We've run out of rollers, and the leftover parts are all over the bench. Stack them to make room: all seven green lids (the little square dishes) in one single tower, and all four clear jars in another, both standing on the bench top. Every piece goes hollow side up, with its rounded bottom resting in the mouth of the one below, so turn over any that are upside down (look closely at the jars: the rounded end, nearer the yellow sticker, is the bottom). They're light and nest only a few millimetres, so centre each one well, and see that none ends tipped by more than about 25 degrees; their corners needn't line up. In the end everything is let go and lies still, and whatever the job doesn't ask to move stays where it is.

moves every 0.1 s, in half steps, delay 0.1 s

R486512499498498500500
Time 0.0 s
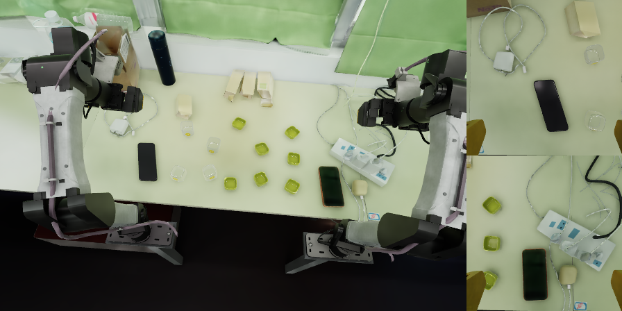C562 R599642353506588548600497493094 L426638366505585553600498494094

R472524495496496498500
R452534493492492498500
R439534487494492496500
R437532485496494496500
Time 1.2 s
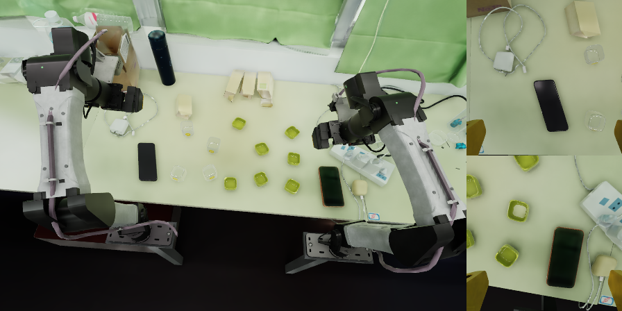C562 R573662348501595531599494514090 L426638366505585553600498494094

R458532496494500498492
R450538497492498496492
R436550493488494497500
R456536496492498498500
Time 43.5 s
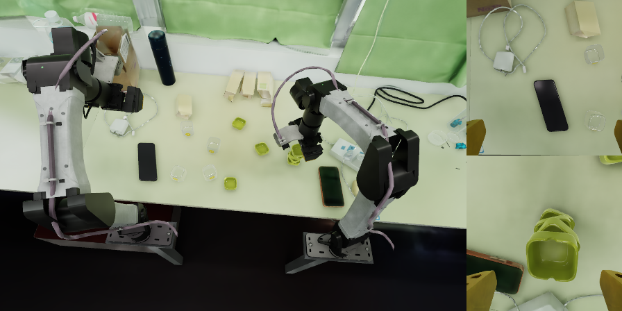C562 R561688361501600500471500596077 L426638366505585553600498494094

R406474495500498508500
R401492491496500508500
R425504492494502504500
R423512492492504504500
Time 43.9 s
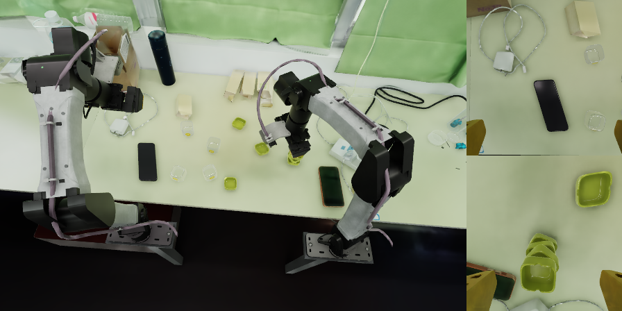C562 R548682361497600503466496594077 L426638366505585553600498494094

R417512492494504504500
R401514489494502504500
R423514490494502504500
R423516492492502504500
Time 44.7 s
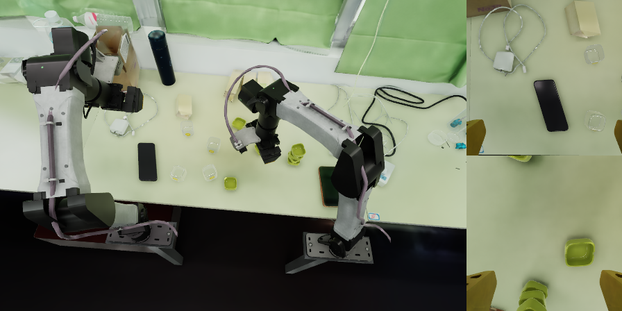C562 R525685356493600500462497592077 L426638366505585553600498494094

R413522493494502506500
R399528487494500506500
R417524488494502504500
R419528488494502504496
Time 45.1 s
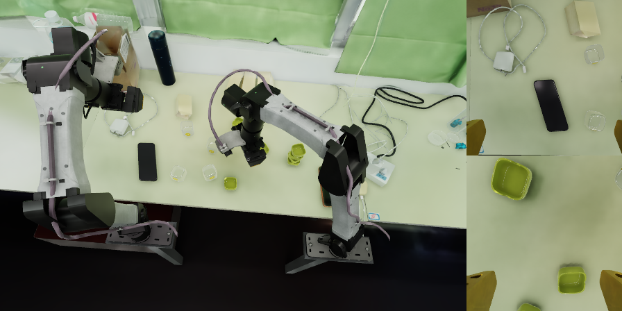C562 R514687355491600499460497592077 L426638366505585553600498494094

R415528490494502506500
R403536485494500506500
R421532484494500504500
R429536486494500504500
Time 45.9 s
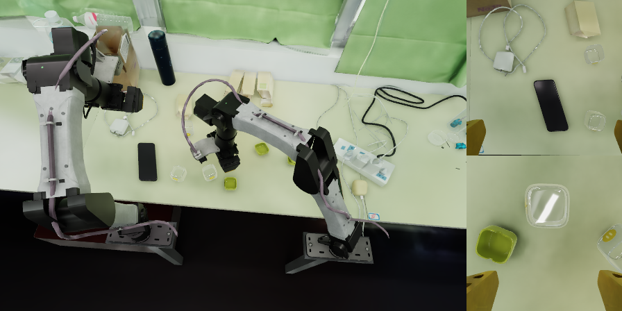C562 R495694352487599497457497590074 L426638366505585553600498494094

R455526490
R464526492
R469530490
R471532489494502502500
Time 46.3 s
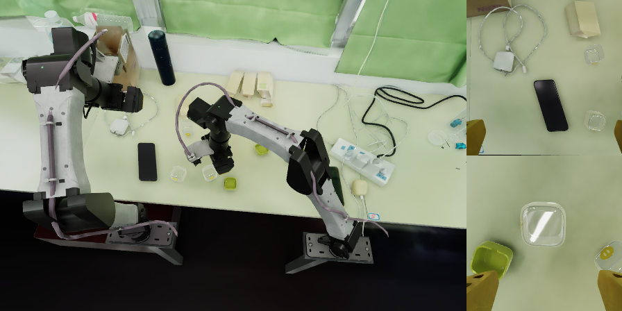C562 R491696352486599497457497590074 L426638366505585553600498494094

R473536487
R477540485494500498500
R481544483492500496500
R485544483492500494500
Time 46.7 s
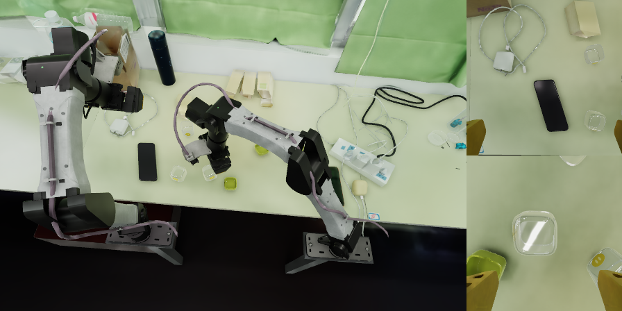C562 R488696352482598499457494590074 L426638366505585553600498494094

R489542483492500492500
R491540484492500494500
R489536485492500494500
R491536484492502494500
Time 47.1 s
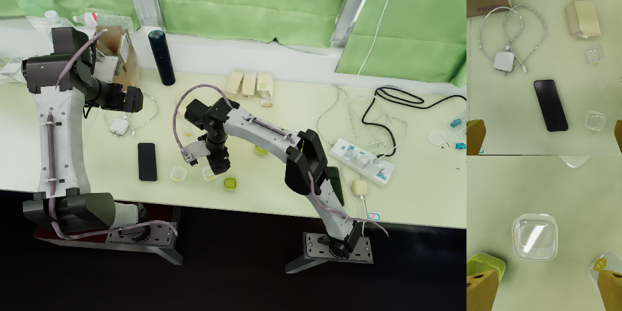C562 R488697352483598498457494590074 L426638366505585553600498494094

R491536484492502494500
R491528486494500494500
R494514492
R496500498
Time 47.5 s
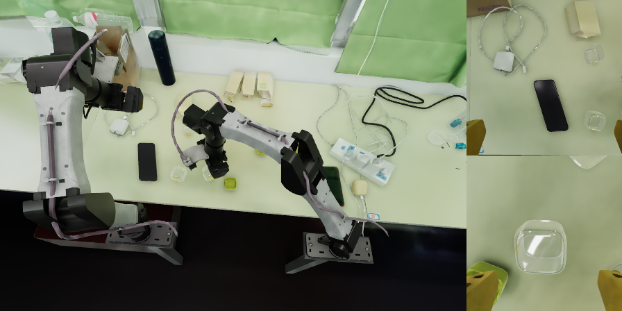C562 R487702350486599495457499590074 L426638366505585553600498494094

R494490502
R496488504
R496490504
R498494502
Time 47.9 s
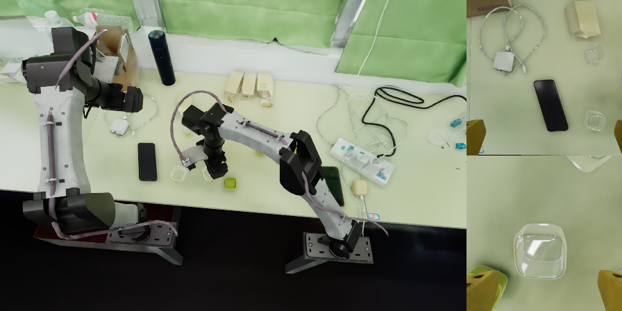C562 R486702350485599495457498590074 L426638366505585553600498494094

hold
hold
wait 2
R500518496500502500500
R498530492
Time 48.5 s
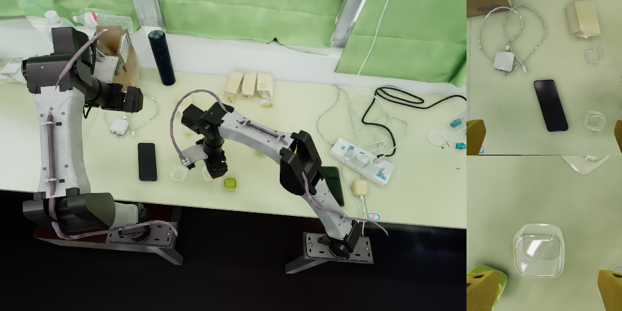C562 R486701350485599495457498590074 L426638366505585553600498494094

R503534488
R507534484498504496500
R505530486
R505528488
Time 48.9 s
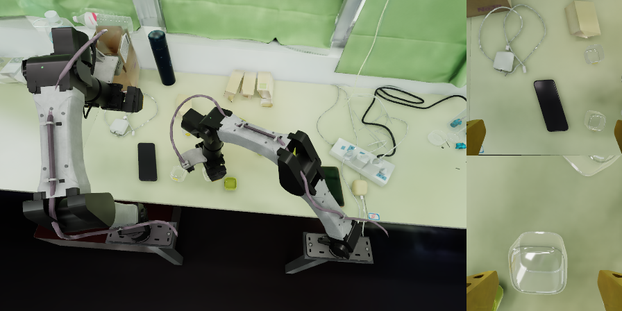C562 R485706350484599495458498591074 L426638366505585553600498494094

R505522490
R506520492
R506520492
R508524492
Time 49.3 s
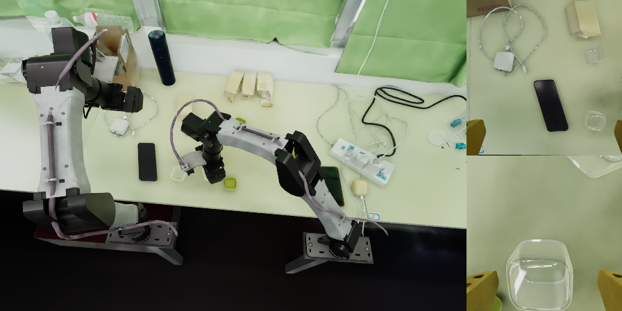C562 R484709349484599496459498591074 L426638366505585553600498494094

R508524492
R510520491
R510514491
R508514494
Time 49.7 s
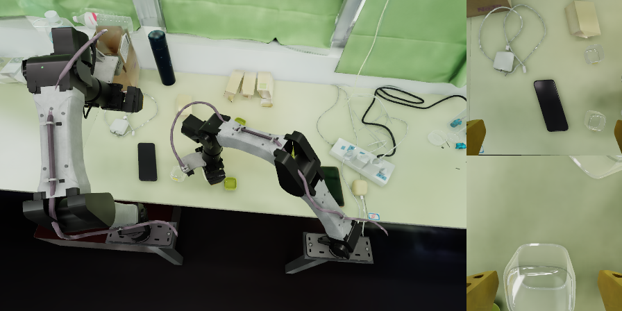C562 R484711349484599496459497591074 L426638366505585553600498494094

R508514494
R508512494
R508510494
R506504498
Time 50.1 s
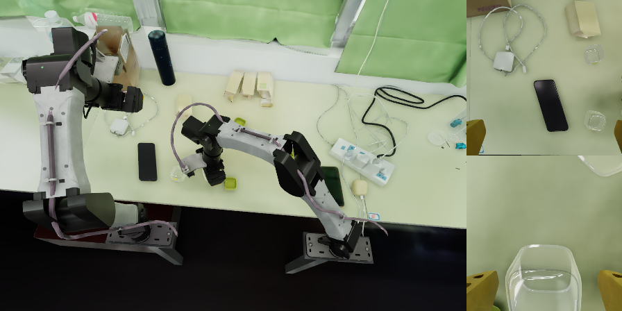C562 R485712348485599495459498591074 L426638366505585553600498494094

hold
R500496502
R500494502
R500494502
R500494502
R500494502
R500494502
R500496502
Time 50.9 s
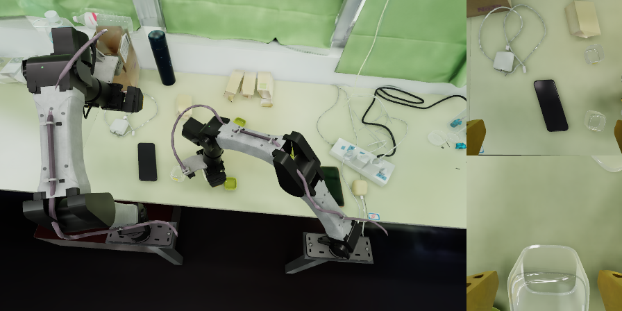C562 R485713348486599495459499591074 L426638366505585553600498494094

R500494500
R500496500500500502465
R500494500500500502465
R498494502500500502483
R498492502500500502493
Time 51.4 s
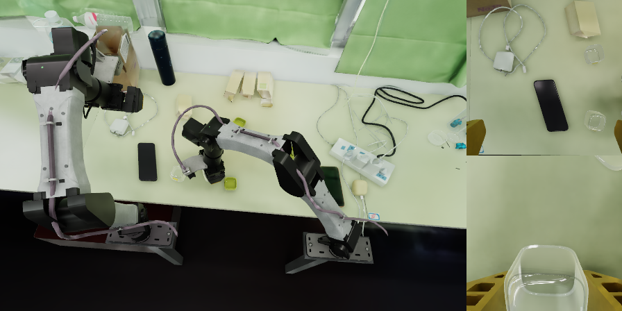C562 R486713347486599495459499591047 L426638366505585553600498494094

R498492500500500502493
R498492502500500502492
R498474502 L514502495506508498500
R498456502 L528504491512514495500
R496438504493508512490 L547506484522526493500
R492426508487516525490 L563504477528536491500
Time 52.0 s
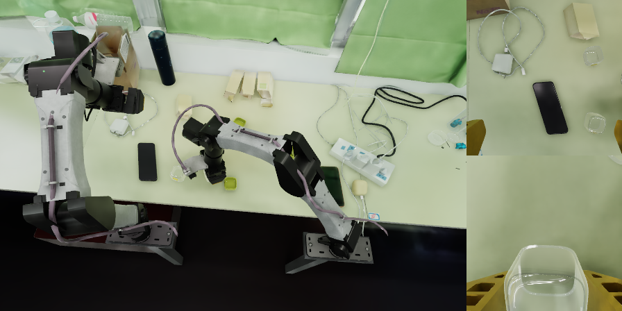C562 R487711347488599494459501591047 L427639366507583556600498492094

R498422506476522531490 L571504472529544488500
R512430505468528532490 L573508470529548488500
R524444499462528530490 L575510472529550488500
R524454491458528530490 L579510472529550488500
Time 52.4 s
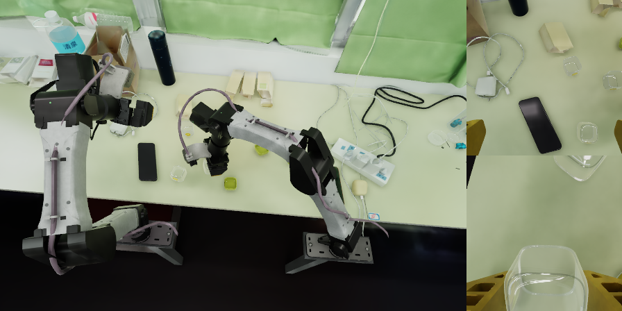C562 R487699348472595487469503595047 L435640362521571567596497473094

R519454489458528534490 L579508472531550488500
R519450489458528534490 L579508470531550488500
R521446489458528534490 L577510470529550488494
R519444489458526536490 L577510470529550488494
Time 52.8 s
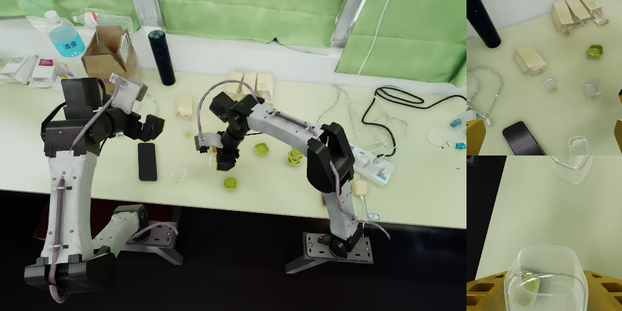C562 R492693347455586477482516597047 L445641358539557572588500453093

R520444491456526536490 L576510468529550488494
R522444491454526534490 L576512466529550488500
R522444491454526534490 L576510464529550488494
R522444491456526536490 L574512464527550489500
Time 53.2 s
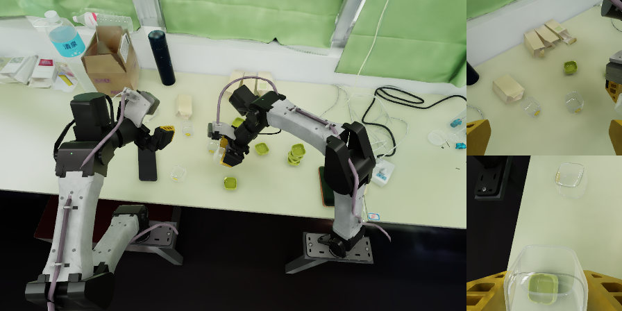C562 R495685346437572471493531595047 L454643354558541571575507435085

R524442491454526536490 L574510464527550489495
R526440491452526535490 L572516464527548489500
R526442493452526535490 L572514462527548489500
R528442493450526533490 L570516460526548491500
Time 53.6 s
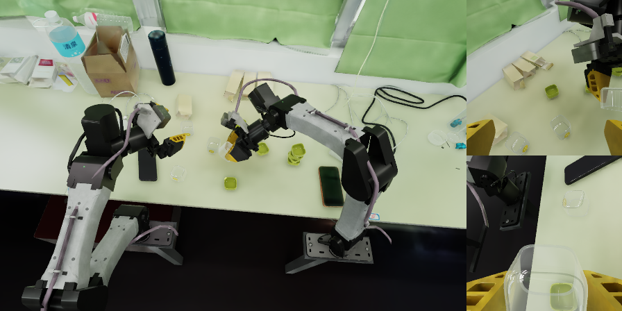C562 R499676346421554472499545589047 L464644350575524561559518421080

R530442490448524533490 L568516462526546491500
R532444490446524531490 L566518462526546491500
R533448488441522529490 L564518465526546491500
R533452488435522525490 L564520467524546493500
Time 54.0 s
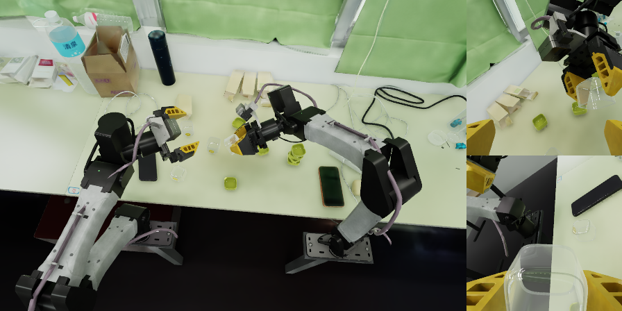C562 R501666347408532479500555583047 L474644347589508546541532414080

R533456488431520524490 L565526473520544495500
R532466490427518520490 L563530477518542497500
R526488493430512508490 L543528482512532497500
R518496499430512504490 L535526486504522500500
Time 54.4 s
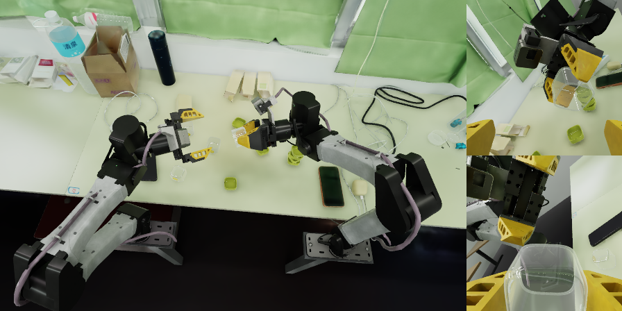C562 R505655345401509486495566575047 L484645345597498526524544414080

R512492505444512505490 L533518488502516502500
R511488509452514507490 L534514492502512502500
R507494516458514504490 L524510499504508500500
R499502518466514504490 L514504501
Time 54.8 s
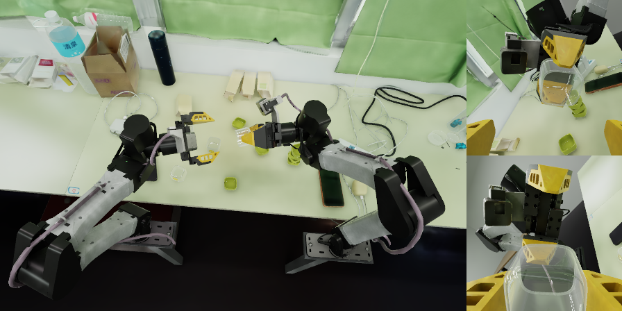C562 R507650343401500488493579561047 L489647344599498517516546412080

R491506518472514501490 L506506500
R485508519478512501490 L504504498
R481508517482512503490 L502504498
R479508513486510503490 L502504498
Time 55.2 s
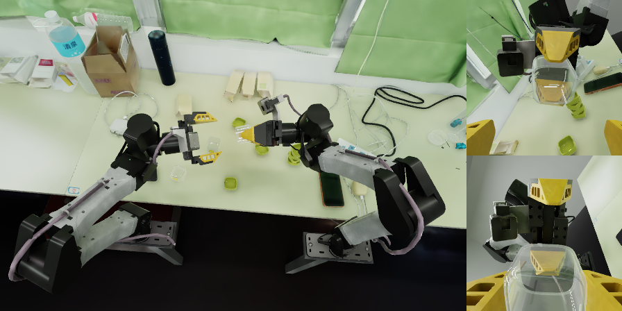C562 R506648344400497492493584553047 L490648344599498516515546412080

R485516515486508501490 L502504498
R489520517488508499490 L502506500
R493522516490506497490 L500506500
R493524514490506497490 L500504502
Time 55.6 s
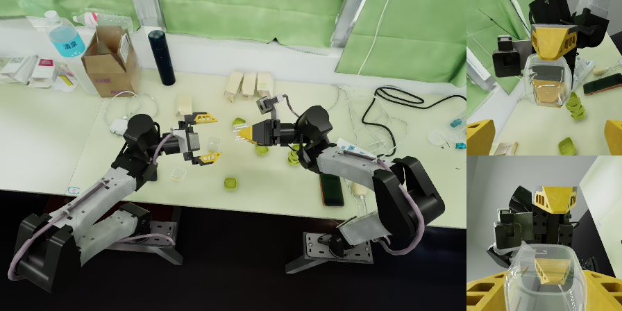C562 R505646344400495495493585552047 L491648344599497515514546413080

R493524514492504496490
R493524514492504496490
R493522512492504496490
R494518508494502498490
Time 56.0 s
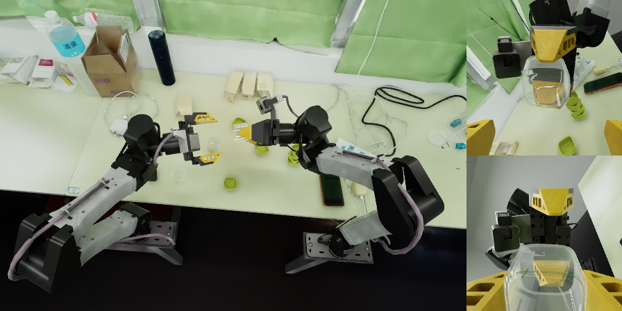C562 R504647345400495496494586550047 L491648344599497515515546413080

R496512504
R498506502
hold
hold
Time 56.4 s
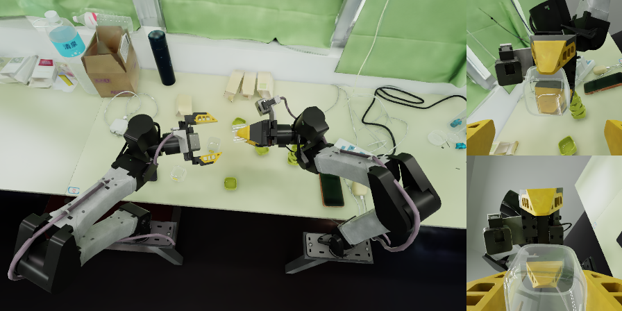C562 R504650346400496497495588548047 L491648344599497515515546413080

hold
hold
hold
hold
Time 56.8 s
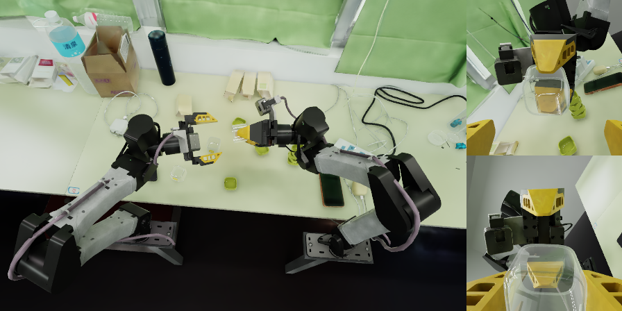C562 R504649346400496497495588548047 L491648344599498515515546413080

L526502505500492496500
L552504507500484492500
L563506517497476490500
L554510529493470490500
L542508534493470490500
